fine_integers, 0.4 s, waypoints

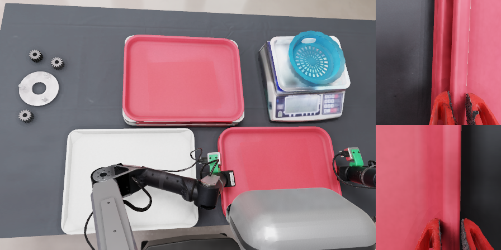R 253 -481 63, 28 -1 -96, -3 -100 0, 11. L 265 -43 57, 30 -44 -84, -1 -89 46, 9. Camera 183 206 1010, 27 -14 -95, -7 -99 13
25312,-48058,6269,31088,-397,4380,1074,26539,-4294,5750,26340,816,4141,866

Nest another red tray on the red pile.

25117,-48364,5448,31038,-417,4307,0,26338,-4427,5096,26338,816,4096,0
